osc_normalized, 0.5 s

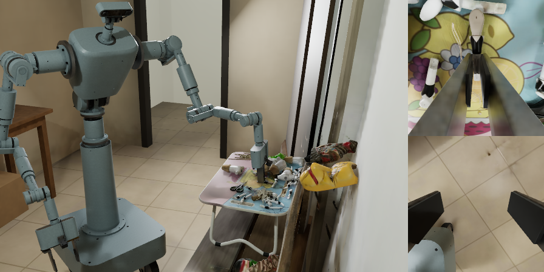R 443 -396 -203, 35 1 -94, -1 -100 -2, 88. L 741 453 17, 9 5 -99, 44 -90 0, 9. Base. Camera 1852 -856 855, -71 61 -34, 65 76 0

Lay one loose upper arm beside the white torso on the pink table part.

[0.000, 0.000, 0.000, 0.000, 0.000, 0.000, -0.99, -0.169, -0.146, 0.363, 0.005, 0.004, 0.002, 1.00, 0.000, 0.000, 0.000]
